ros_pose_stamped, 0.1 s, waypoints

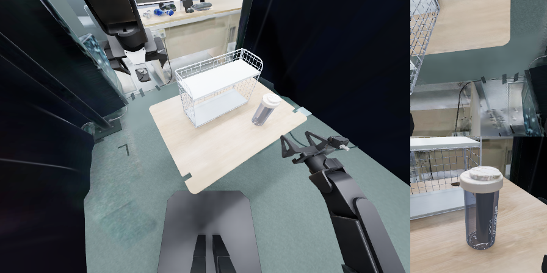R 434 -313 175, 98 17 -11, 18 -98 0, 99. L 596 218 336, 39 16 -91, -37 93 1, 100. Base. Camera 218 24 544, 50 0 -86, 0 -100 0
right_pose: {position: {x: 0.4337, y: -0.3132, z: 0.1750}, orientation: {x: -0.743, y: -0.066, z: -0.663, w: 0.058}}
right_gripper: {position: 0.0991}
left_pose: {position: {x: 0.5962, y: 0.2176, z: 0.3364}, orientation: {x: -0.184, y: 0.959, z: 0.044, w: 0.212}}
left_gripper: {position: 0.0995}
base: {forward: 0.0000, left: 0.0000, turn_left: 0.000}

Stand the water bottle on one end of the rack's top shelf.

right_pose: {position: {x: 0.4337, y: -0.3130, z: 0.1749}, orientation: {x: -0.739, y: -0.064, z: -0.668, w: 0.059}}
left_pose: {position: {x: 0.5961, y: 0.2175, z: 0.3364}, orientation: {x: -0.182, y: 0.959, z: 0.041, w: 0.212}}
left_gripper: {position: 0.0992}
base: {forward: 0.0052, left: -0.0081, turn_left: 0.016}
